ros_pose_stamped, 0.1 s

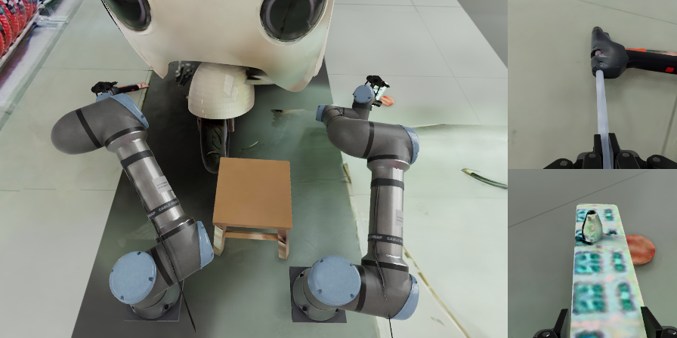R 928 -630 87, 60 -44 -67, -59 -81 0, 67. L 839 632 89, 61 35 -71, 50 -87 0, 10. Camera -155 -35 1100, 54 -1 -84, 1 -100 2
right_pose: {position: {x: 0.9282, y: -0.6305, z: 0.0873}, orientation: {x: 0.868, y: -0.285, z: 0.386, w: 0.127}}
right_gripper: {position: 0.0671}
left_pose: {position: {x: 0.8387, y: 0.6321, z: 0.0894}, orientation: {x: -0.893, y: -0.238, z: -0.370, w: 0.098}}
left_gripper: {position: 0.0102}

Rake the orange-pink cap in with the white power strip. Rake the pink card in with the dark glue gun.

right_pose: {position: {x: 0.9552, y: -0.6384, z: 0.0802}, orientation: {x: 0.874, y: -0.266, z: 0.389, w: 0.119}}
right_gripper: {position: 0.0271}
left_pose: {position: {x: 0.9151, y: 0.6518, z: 0.0882}, orientation: {x: -0.892, y: -0.240, z: -0.370, w: 0.099}}
left_gripper: {position: 0.0000}
